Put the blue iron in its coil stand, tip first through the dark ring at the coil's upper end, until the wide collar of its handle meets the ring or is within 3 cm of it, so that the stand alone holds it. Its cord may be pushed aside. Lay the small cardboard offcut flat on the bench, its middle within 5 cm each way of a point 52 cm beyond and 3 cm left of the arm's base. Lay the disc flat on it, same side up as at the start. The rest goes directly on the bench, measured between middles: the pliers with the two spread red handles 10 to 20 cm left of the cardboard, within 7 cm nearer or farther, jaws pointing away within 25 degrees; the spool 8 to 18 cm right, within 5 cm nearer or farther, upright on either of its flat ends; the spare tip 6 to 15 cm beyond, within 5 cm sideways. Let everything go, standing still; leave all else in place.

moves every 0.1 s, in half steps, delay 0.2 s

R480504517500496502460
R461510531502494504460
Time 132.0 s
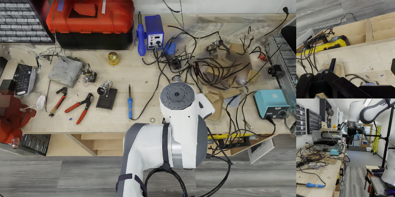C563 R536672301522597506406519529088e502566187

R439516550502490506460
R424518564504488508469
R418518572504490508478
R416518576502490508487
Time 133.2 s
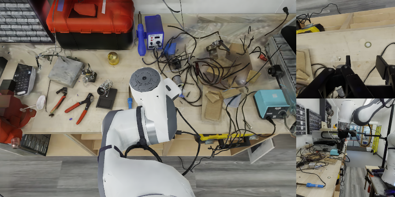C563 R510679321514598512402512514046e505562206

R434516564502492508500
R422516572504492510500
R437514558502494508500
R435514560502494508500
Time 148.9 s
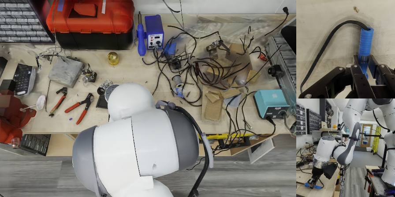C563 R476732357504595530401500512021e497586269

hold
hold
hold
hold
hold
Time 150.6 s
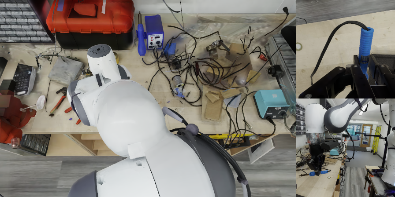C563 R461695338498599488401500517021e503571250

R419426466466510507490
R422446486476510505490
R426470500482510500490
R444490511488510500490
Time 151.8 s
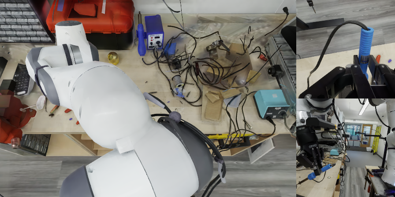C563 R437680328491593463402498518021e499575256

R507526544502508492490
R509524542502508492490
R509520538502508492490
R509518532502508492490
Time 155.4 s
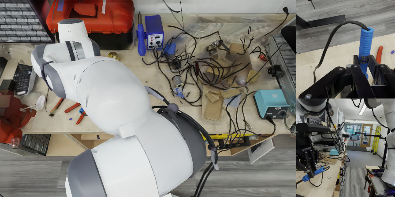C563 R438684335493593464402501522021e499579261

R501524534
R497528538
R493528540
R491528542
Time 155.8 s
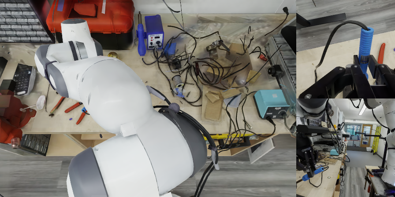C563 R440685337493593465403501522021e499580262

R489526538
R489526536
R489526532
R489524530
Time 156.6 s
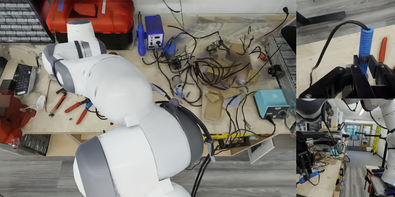C563 R441690341493593465403501522021e499583267

R489514520
R488512518
R488510518
R488510518
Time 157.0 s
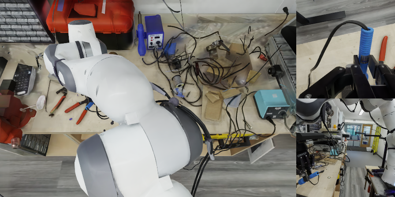C563 R441691342492593464403501522021e499584268

R488510516
R492508512
R496504506
hold
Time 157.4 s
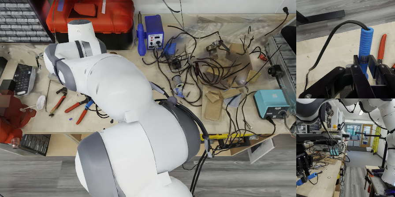C563 R440692344492593465402500522021e499586269

R502494496
R502494494
R502494492
R502496494
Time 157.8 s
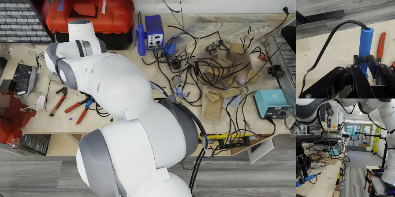C563 R439693345492593464402500522021e499587270

R502496494
R502496496
R502496496
R502496496
R502496496
R502496496
R502498496
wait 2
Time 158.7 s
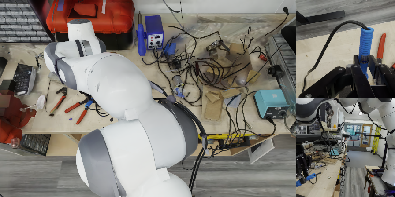C563 R440692345493593464402500521021e499587270

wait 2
R502504504
R504510512
R505514520
R507520528
R505526534
R503530540
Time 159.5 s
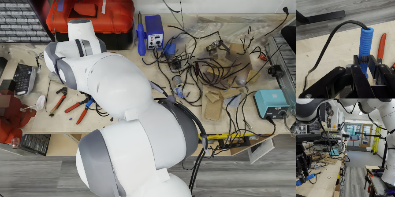C563 R440692345493593464402501522021e499587270

R499528538
R499528540
R497528540
R497528540
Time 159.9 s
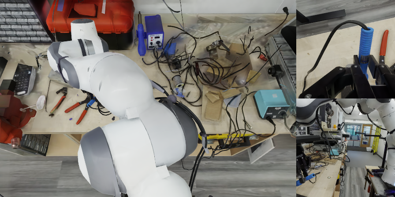C563 R442694347493593464403501523021e499589272

R495524534
R497524532
R497524532
R499526534
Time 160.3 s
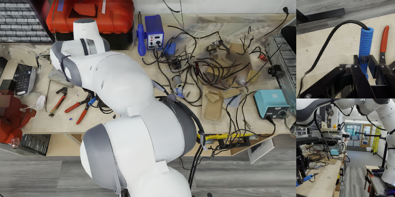C563 R442696349492593464403501523021e499591274

R499524530
R497522526
R497518522
R497514520
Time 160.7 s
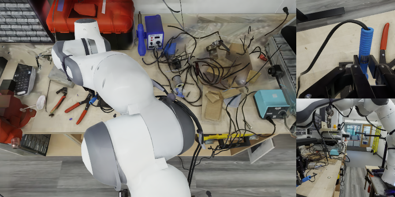C563 R442697351492593464403500523021e499592275

R497514520
R498514518
R498514516
R498510512500500502525
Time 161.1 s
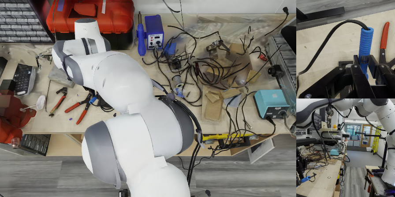C563 R442698352492593464403501522021e498593276

R498506508500500502525
R500500504500500502525
R500496500500500500518
R500496498500500500509
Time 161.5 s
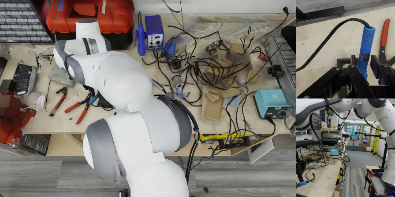C563 R442700354492593464402500522037e498595277

R500498496
R500500496
R500500496
R500500496
R500500496
R500500496
R502500496
R502500496
R502500496
R502500496
R502500496
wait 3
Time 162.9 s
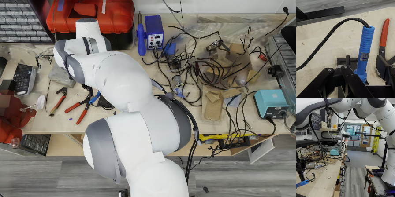C563 R442700354492593464402500522047e498595277

hold
hold
hold
hold
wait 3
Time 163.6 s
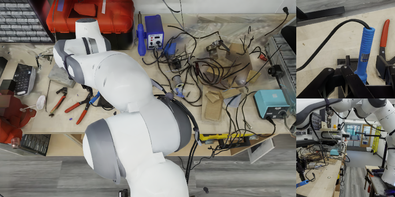C563 R442699353492593464402500521047e498595277

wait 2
R496500502
R496500502
R498474512
R501448520
R491424526504502500500
R479408525506502498500
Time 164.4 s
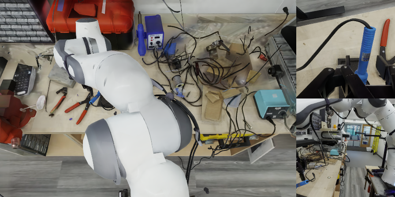C563 R442698354492593465402500522047e498594276

R452432503514504494500
R428462484520506489500
R413492468526508487500
R411518460532508485500
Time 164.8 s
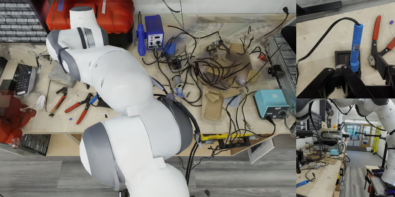C563 R437687357492595472403498523047e496591273

R417528456534508483500
R429530458534508483500
R443544463538510483490
R457558471542510483490
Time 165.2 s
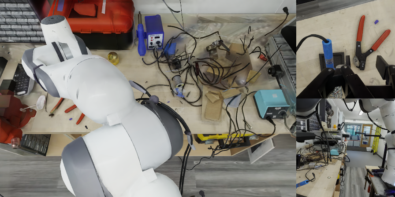C563 R422690352496599487404500526047e491586268

R475554479536508485492
R494566486534508487500
R508574496534508487500
R516580502534510487500
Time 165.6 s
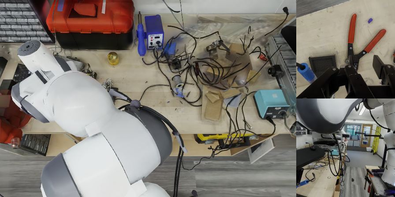C563 R415699347502600505405501530037e486584263

R516586502532508489500
R510584502530508491500
R504576504526506491500
R500568506520506493500
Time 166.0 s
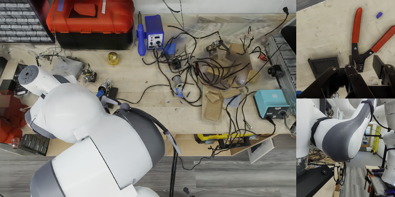C563 R418711347508597521406500534037e483584262

R496554510516504494500
R494546512510502496500
R492540514508500498500
R490536514
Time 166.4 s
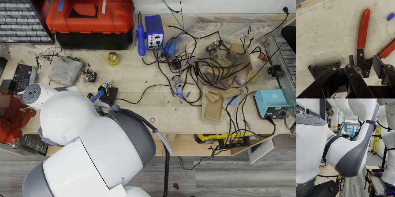C563 R420719346511595528407500536037e479586262

R490534514
R488532512
R488532512
R486532512
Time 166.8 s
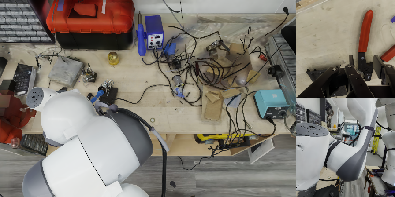C563 R420722346511595529407500536037e478588263

R486528512
R486524514
R486518514
R486514516
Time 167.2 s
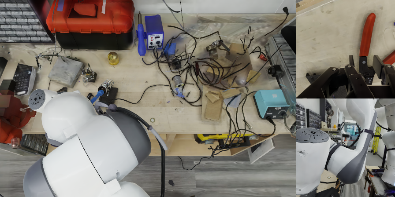C563 R420725346511595529407500536037e477589264

R486512516
R486512516
R484512514
R486510512
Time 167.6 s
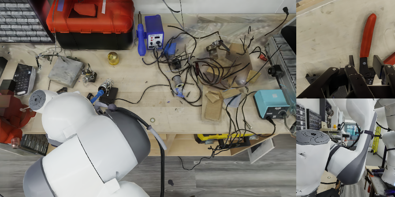C563 R420725346511595529407500536037e477590264

R492506510
R498502508
R502498504
R504496500
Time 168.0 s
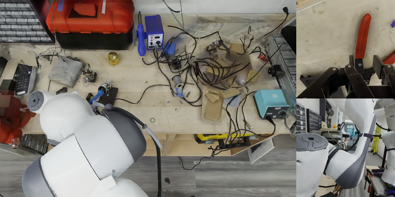C563 R418727348511595531407499536037e475591265

R504496498
R504496496
R504498496
R504498496
R504498496
R504498496
R504496496
R504496496
R502496496
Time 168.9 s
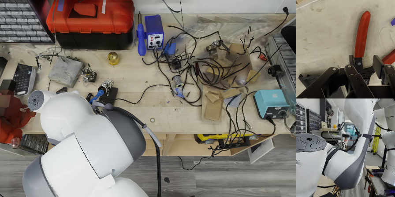C563 R418727348511594531407500536037e475592265

R502496496
R502496496
R502496496
R502496496
R502498496
R502498496
R502500496
R502500496
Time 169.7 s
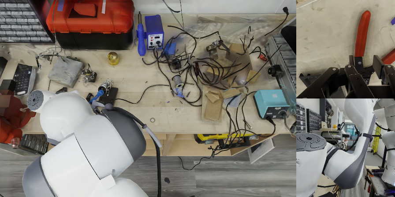C563 R418726348512594531407500536037e475591265

hold
hold
hold
hold
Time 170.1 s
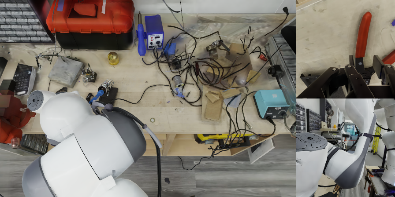C563 R418726348512594531407500536037e475591265

hold
R500506502
R502510502
R502514502
R502516504
R500520504
R498522506
R496524508
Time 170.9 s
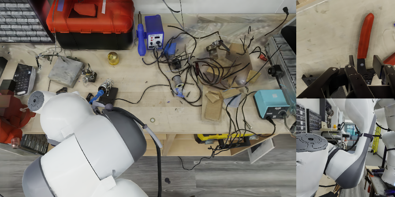C563 R419727347512595530407501536037e475591265

R496526508
R494528510
R494528510
R492528512
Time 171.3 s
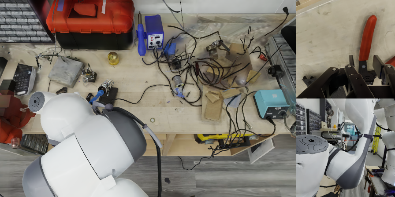C563 R420728346513595530407501536037e475591265

R492528514
R490528514
R490530516
R488526516
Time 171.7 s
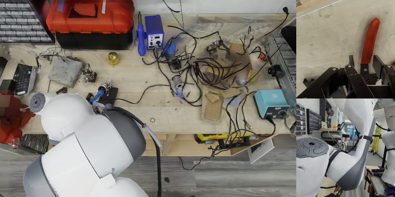C563 R420730346513595529407502536037e475592266

R486524518
R486520518
R486518518
R486518518502500504464
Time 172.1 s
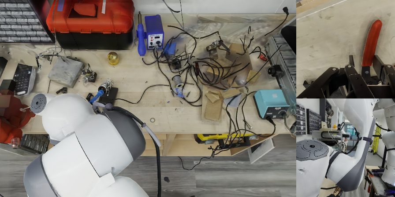C563 R421731346513595529407502536037e475593266

R486518518502500504464
R488518516502500504466
R490514514502500502475
R494510508502500500482
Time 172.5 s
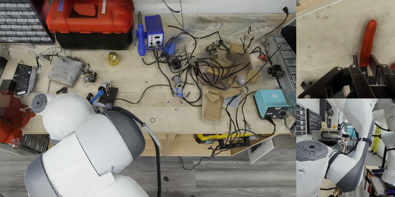C563 R420732347512595530407500536018e475593267

R496510502500500500482
R496510500500500500482
R498510498
R498510498
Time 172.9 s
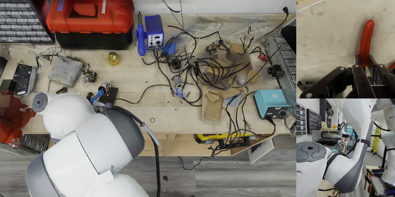C563 R419732348511595530407500536018e475593266

R498510498
R498510498
R498510498
R498510498
R498510498
R498510498
R498510498
R498510498
R498510498
R498510498
R500486490
R504462484
R507440456504494498490
R510418428506488498490
R511422400512480496490
R517436382516476496490
R523454375516474496490
R541468379516470496490
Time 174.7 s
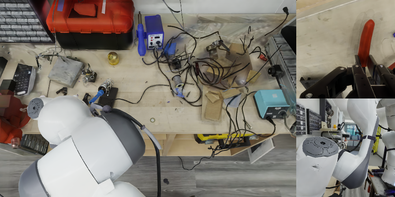C563 R418726341510593536404499527018e475588261

R555472387516468496490
R556470413514474498490
R572468436508478500490
R585468456504478502490
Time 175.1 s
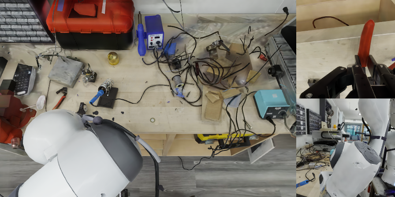C563 R422727326506589545401501511018e475582254

R597468468502478502490
R605470475502478502490
R608470479500478502490
R606470483500478502490
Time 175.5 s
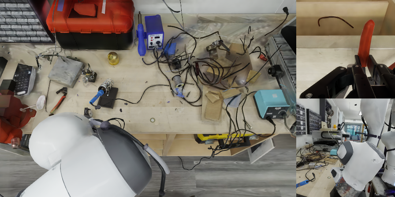C563 R434727322500589546400501499018e479579252

R574470488502486502490
R572470490500490502490
R570472490498490502490
R582474490496488504490
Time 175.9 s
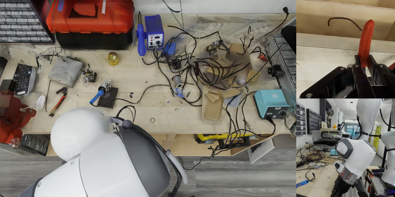C563 R448728321497589545401502489018e485577253

R566474492496492504490
R570474498492496502490
R568476500486498500490
R572480502484496500490
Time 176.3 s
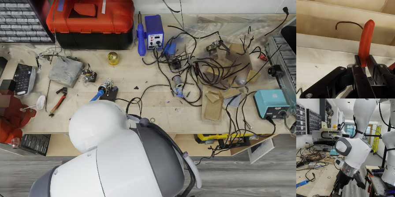C563 R460729320495591541401501486018e489577255

R569484528486496500490
R557492553488498500490
R531496553494498500490
R504500570
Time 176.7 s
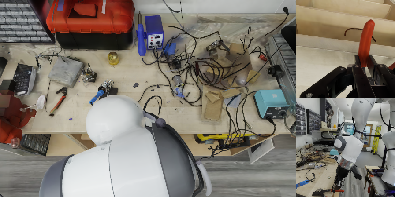C563 R472728322495594533401500486018e491577257

R484504572500494500490
R478502573502494502490
R480502571502494502490e455542529
R484502562
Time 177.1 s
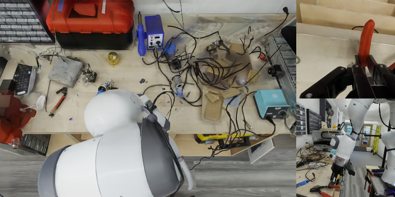C563 R475728330496595531401501486018e486582260

R489500554
R489498548
R487494542
R485492534
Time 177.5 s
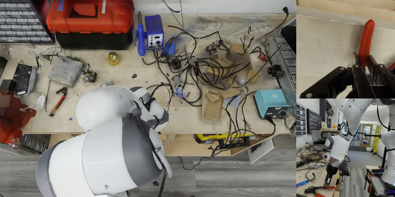C563 R475730337496595531401501484018e481587264

R483496528
R483500524
R483504520
R482504518
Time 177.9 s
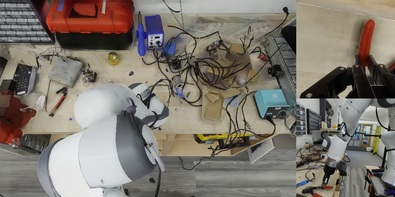C563 R475731340496595531401502483018e479590266

R482498516
R484498512
R486498510
R486496510
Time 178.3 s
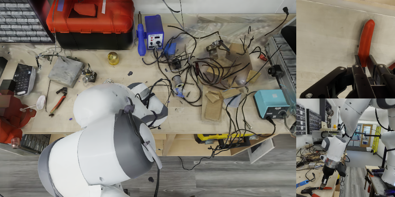C563 R475731342497595531401502484018e479591267

R486496510
R486496510
R488496508502500504518
R492496506500498502518
R496496502500498502518
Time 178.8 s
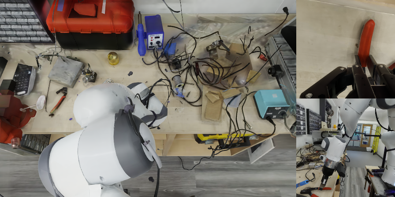C563 R474732342495595532401500485018e479591267

R498498500500498500511e510496502
hold
R504498498
R506496500
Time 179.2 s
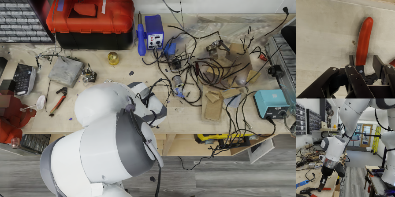C563 R473732343494595531401499483036e479591267

R504496500
R500496500
R498496500
R500496502
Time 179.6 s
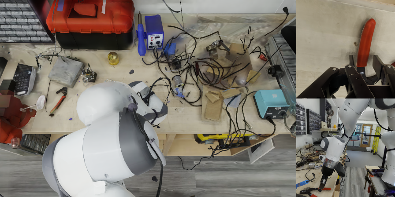C563 R473732343494595531401500483036e480591268

R502496502
R502496500
hold
hold
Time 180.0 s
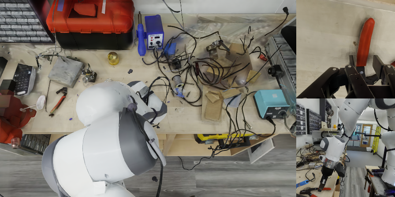C563 R473731343495595532401500484036e480591268

R502500496
R502500494
R502500494
R502500494
R502500496
hold
